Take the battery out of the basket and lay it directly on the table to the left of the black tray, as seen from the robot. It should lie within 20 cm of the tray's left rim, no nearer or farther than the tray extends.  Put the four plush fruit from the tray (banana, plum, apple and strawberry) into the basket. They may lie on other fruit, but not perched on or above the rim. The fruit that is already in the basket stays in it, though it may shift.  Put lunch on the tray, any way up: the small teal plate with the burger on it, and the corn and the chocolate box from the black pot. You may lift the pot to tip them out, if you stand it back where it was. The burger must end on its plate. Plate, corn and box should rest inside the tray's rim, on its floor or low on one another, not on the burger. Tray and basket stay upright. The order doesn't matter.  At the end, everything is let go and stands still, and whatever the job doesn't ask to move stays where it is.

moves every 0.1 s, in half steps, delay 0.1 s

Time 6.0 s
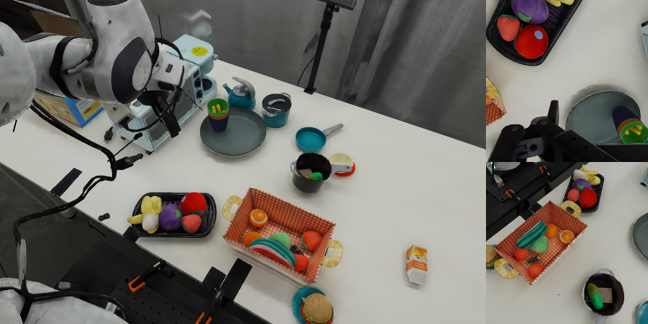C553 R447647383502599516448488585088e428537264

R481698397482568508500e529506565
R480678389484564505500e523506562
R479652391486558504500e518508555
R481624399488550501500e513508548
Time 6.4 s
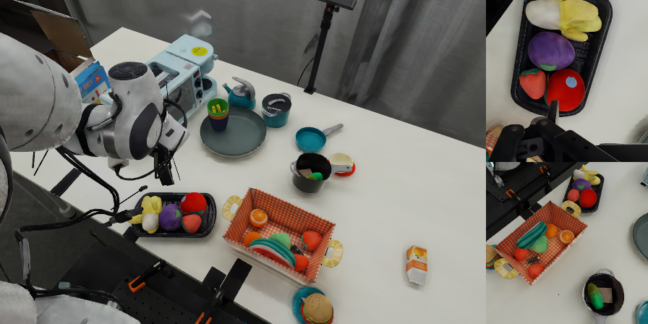C553 R444677368500600505479495598088e432538274

R484594415491540500500e510506537
R491560441494528499500e507504524
R496530469498516499500e505502512
R501512489501508498500
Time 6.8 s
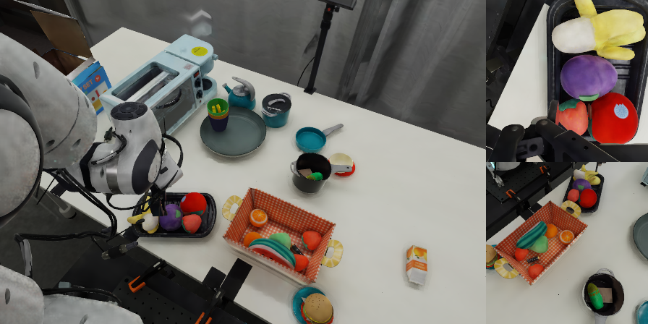C553 R441692355500600499499501600088e434539280

hold
hold
hold
hold
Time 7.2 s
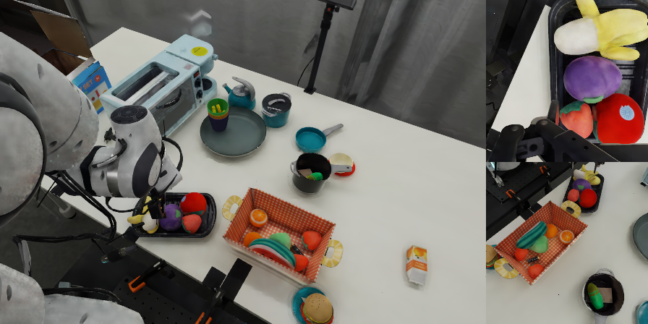C553 R441692355500600500500501600088e434539280

hold
hold
hold
hold
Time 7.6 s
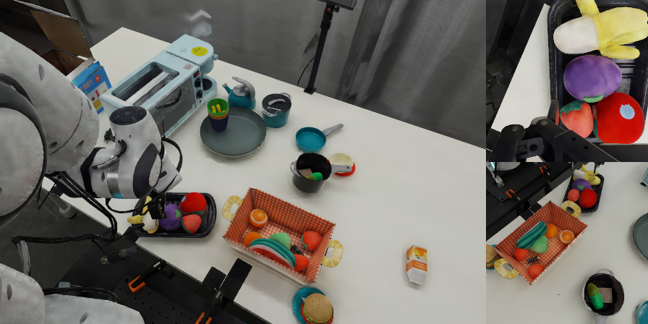C553 R441692355500600500501500600088e434539280

hold
hold
R499522502500512500500
R499546502500522500500
R499570502500526500500
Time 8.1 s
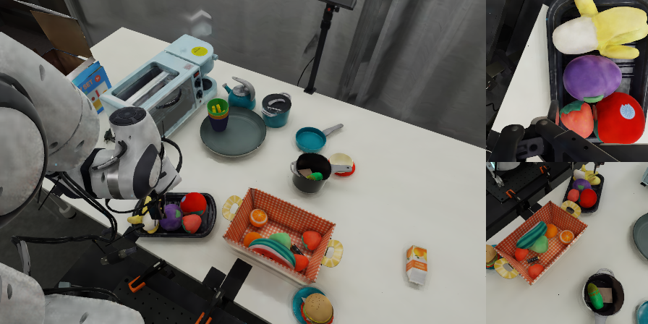C553 R441693355501600501505499600088e434540283

R499582502497524501500
R501580503497522501500
R502570505497514501500
R503558511497508501500
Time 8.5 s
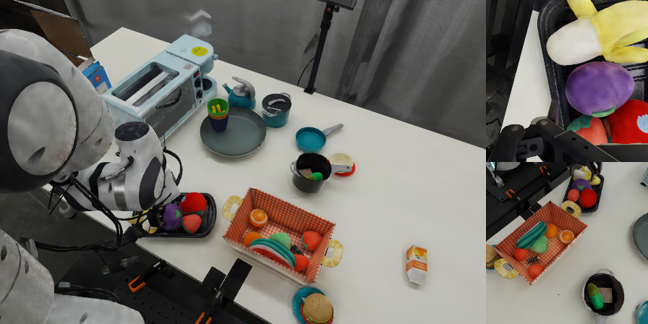C553 R441704353500600501517499599088e435543293

R501546514
R503536515
R501530514
R501526514
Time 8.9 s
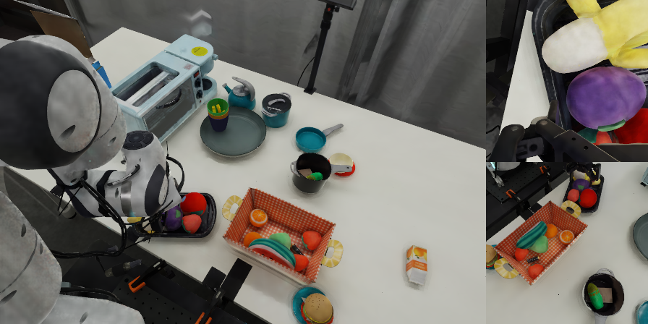C553 R441709353500600500518500598088e436546299

R502522513
R502522513
R502520513500502500500
R502516513
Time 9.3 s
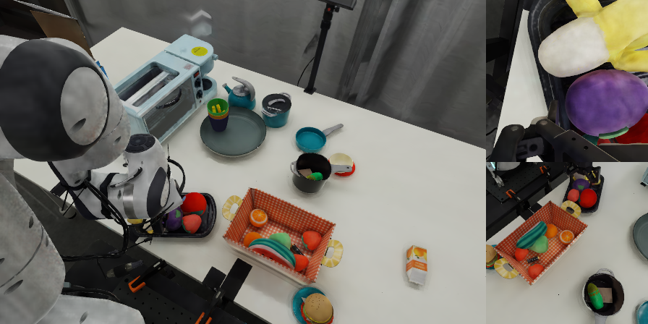C553 R441712354500600500518500598088e437548303

R501512512
R502508510
R502504510
R502504510
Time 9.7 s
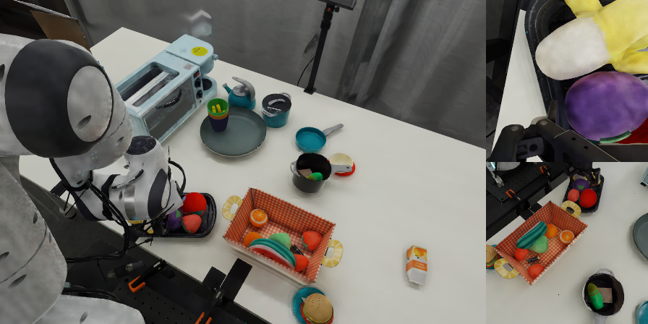C553 R441713354500600500519500598088e437549304

R502502510
R502502510
R502502505
hold
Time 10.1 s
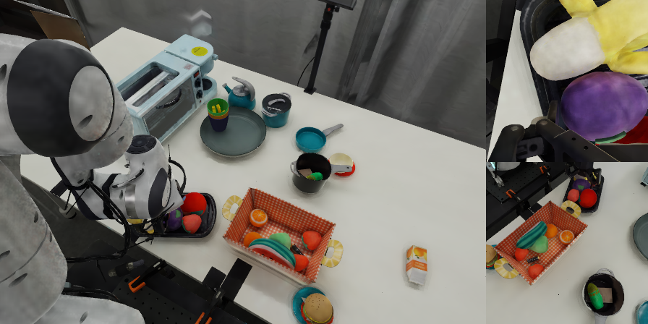C553 R441713355500600500519500598088e437549305

hold
hold
hold
hold
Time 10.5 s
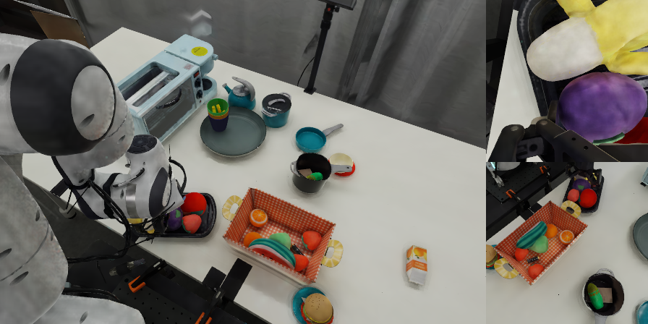C553 R441714355500600500519500598088e437549305

R501498498500500500460
R501498498500500500460
R501498498500500500460
R501498498500500500460
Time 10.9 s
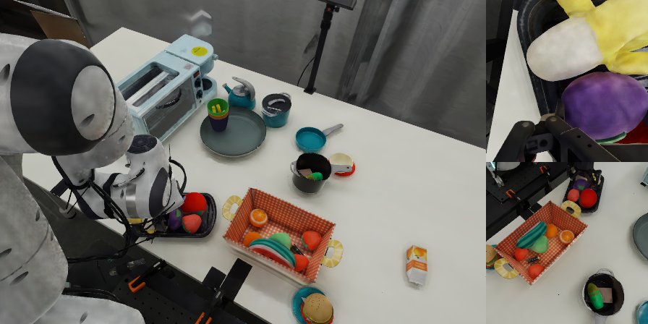C553 R441714355500600500519500598074e437549305

R499500497500500500460
R499500497500500500460
R499498497500500500460
R499500497
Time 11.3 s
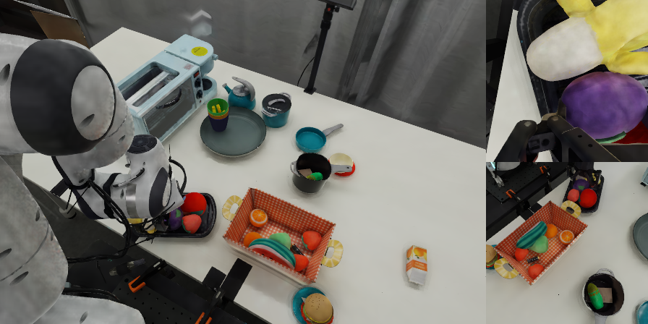C553 R441714355500600500519500598074e437549305

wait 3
R499456497
R499414497
R503372499
R505342498
R524334490504504502490
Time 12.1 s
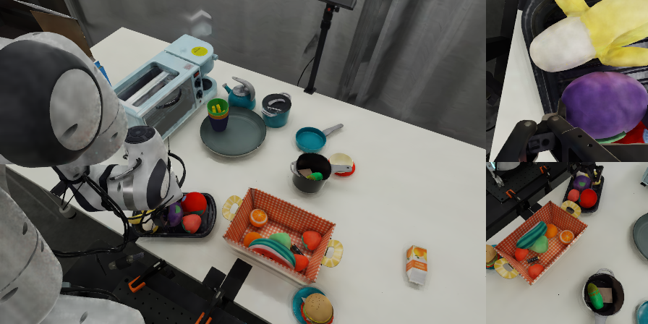C553 R442703356501600498519501598074e436544294

R540338481504506502490
R561372476504508502490
R573404473504508502490
R578432474503510504490
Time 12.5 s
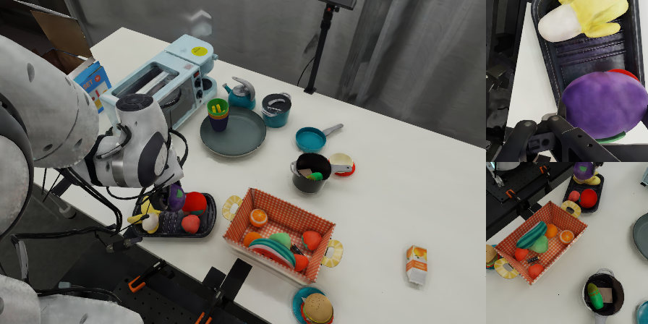C553 R450683355502600499524500597074e434538273

R583458476503510504490
R588474479503510504490
R588482484501510503490
R592488486501510503490
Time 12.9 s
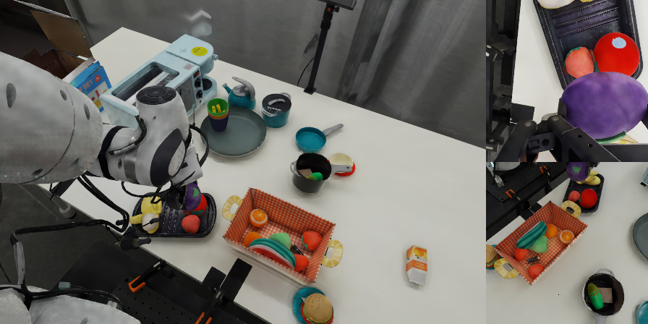C553 R462678352501600500531500595074e435537266

R596488490499510502490
R597490493500508500490
R600494495500508500490
R605498495498508499490
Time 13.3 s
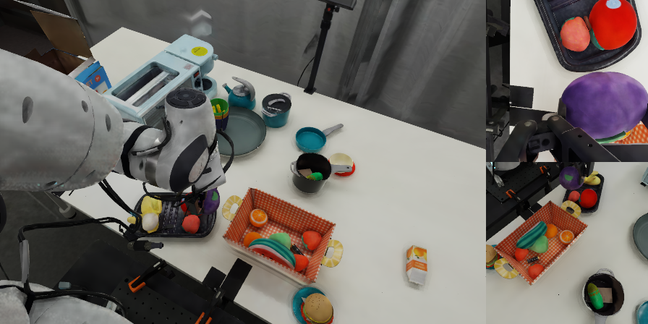C553 R475676349500600501538499593074e436537266

R602502496498508499490
R602518496497508501490
R599534497497508501490
R593546500497506501490
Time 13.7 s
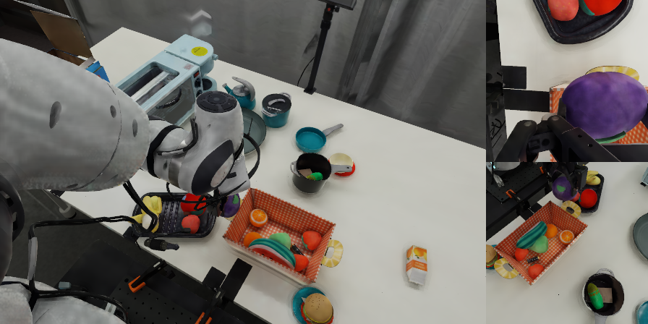C553 R487676347500600501543499590074e439538268

R576568507
R559584513500504500490
R543592516
R532574517
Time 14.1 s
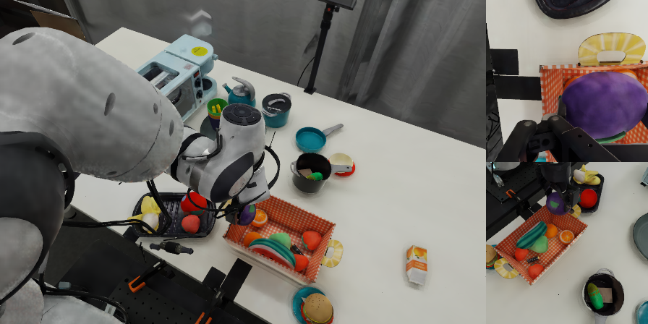C553 R497686345500600499546501589073e444540278

R526566516
R520556518
R516550517
R513544518
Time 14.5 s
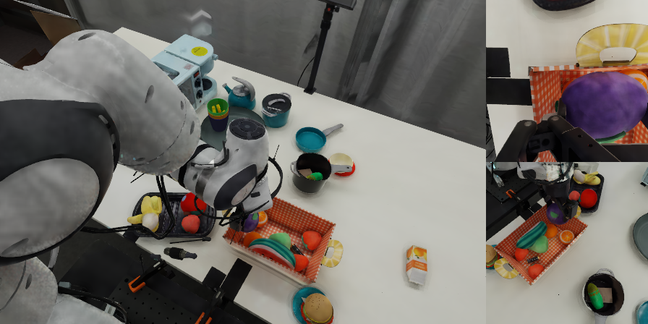C553 R499694344500600498547502588073e448543288

R510538519
R510534519
R510530519506498501490
R511528517506498501490
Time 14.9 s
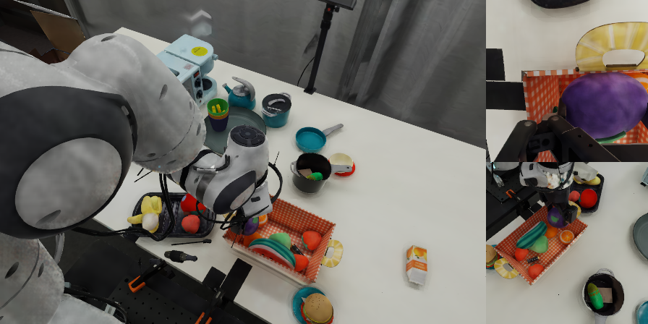C553 R499698345500600498547502588073e449544292

R509522516
R509520516
R507520517
R507518517
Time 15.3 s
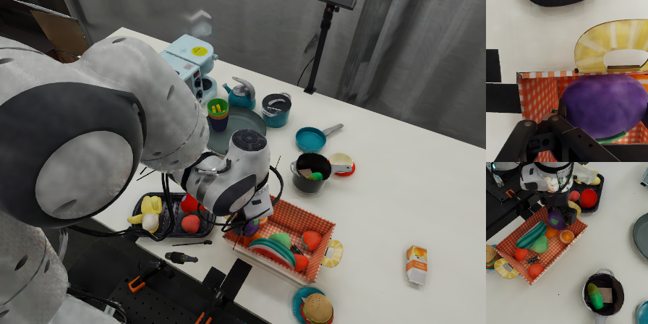C553 R499701345500600498547502588073e450546294

R507514517
R508512515
R508510515
R505508516
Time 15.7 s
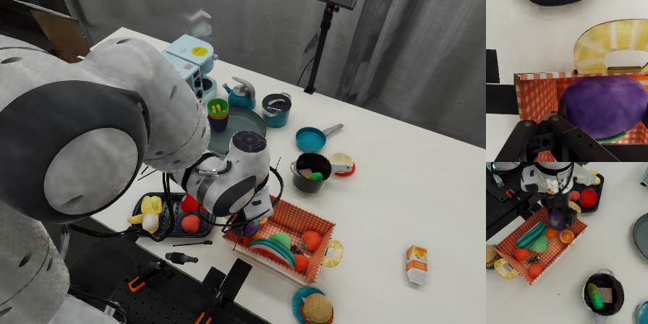C553 R499702345500600498547502588073e451546295

R505508516
R506508514
R504506509
R502504505
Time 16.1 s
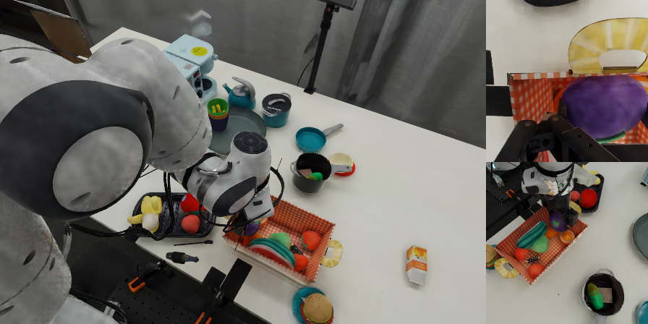C553 R500703346500600500546500589073e451547296

hold
hold
hold
hold
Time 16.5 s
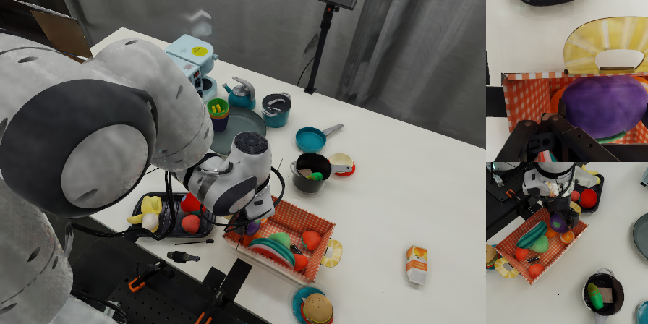C553 R500703347500600500546500589073e452547296

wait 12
R498498499500500500514
R498498499500500500514
R498498499500500500514
R498498499500500500507
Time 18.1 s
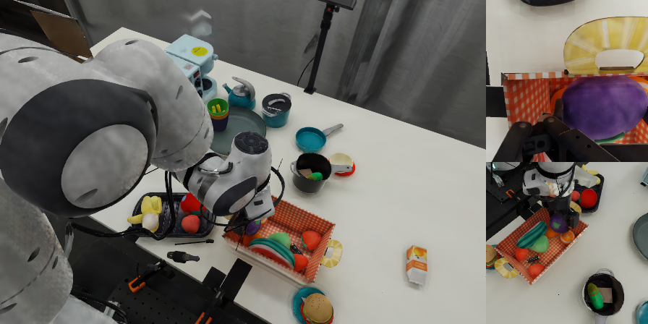C553 R500703347500600500546500589087e452547296

hold
hold
hold
hold
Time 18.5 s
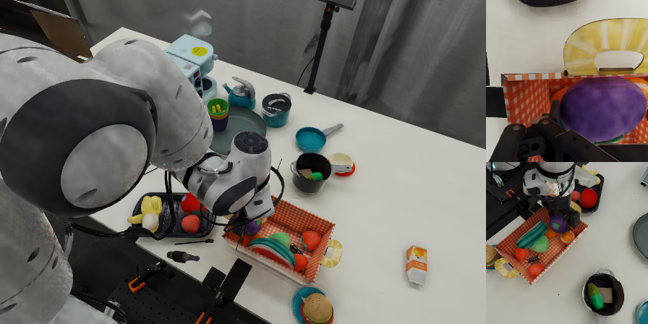C553 R500703347500600500546500589086e451546295

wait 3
R501454498
R501408498
R507370495498494499500
R513346489498486499500
R528376477500472500500
